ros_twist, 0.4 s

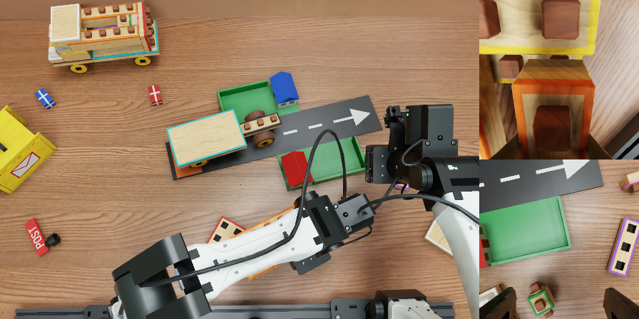R 287 -246 170, 42 0 -91, 1 -100 0, 61. L 134 -75 86, -1 2 -100, -90 -44 0, 31. Camera 31 40 899, 34 -1 -94, -2 -100 0

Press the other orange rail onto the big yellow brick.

right_twist: {linear: {x: 0.000, y: 0.000, z: 0.000}, angular: {x: 0.00, y: 0.00, z: 0.00}}
right_gripper: {position: 0.061}
left_twist: {linear: {x: -0.002, y: 0.002, z: -0.008}, angular: {x: 0.01, y: 0.00, z: 0.00}}
left_gripper: {position: 0.000}
